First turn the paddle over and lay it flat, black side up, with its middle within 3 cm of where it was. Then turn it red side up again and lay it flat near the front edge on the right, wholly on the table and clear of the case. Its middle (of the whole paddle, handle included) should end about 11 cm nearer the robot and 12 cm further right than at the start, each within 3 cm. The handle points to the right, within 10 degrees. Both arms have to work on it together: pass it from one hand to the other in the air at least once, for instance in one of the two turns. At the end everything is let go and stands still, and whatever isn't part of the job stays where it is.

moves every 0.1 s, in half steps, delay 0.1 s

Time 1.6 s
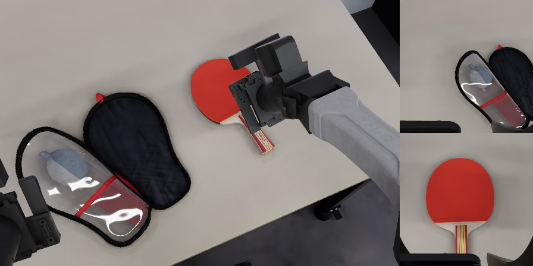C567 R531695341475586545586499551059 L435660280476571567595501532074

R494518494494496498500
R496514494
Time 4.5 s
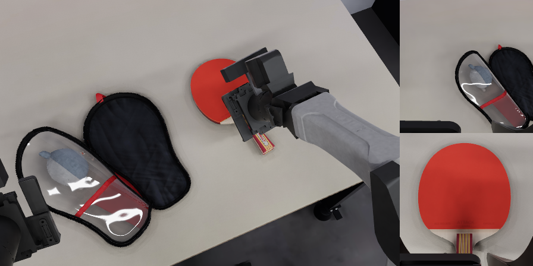C567 R529709341474587541585500553059 L435660280476571567595501532074

hold
R499498504
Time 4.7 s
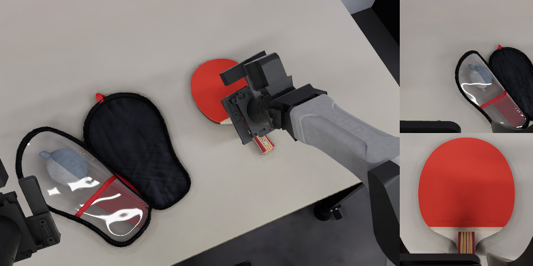C567 R528709341474587541584500554059 L435660280476571567595501532074

hold
hold
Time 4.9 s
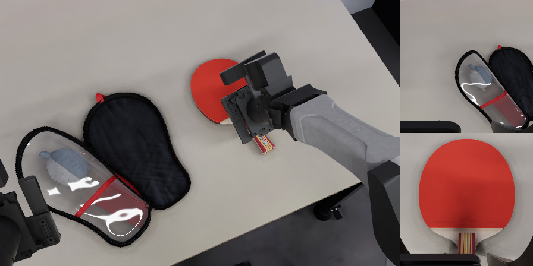C567 R528709341474587541584500554059 L435660280476571567595501532074

hold
hold
R502500501500500500460
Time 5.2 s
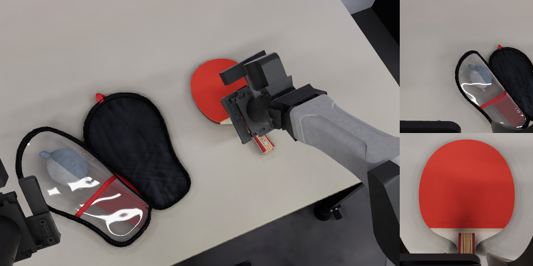C567 R528709341474587542584500554059 L435660280476571567595501532074

R500500500500500500460
R500500500500500500460
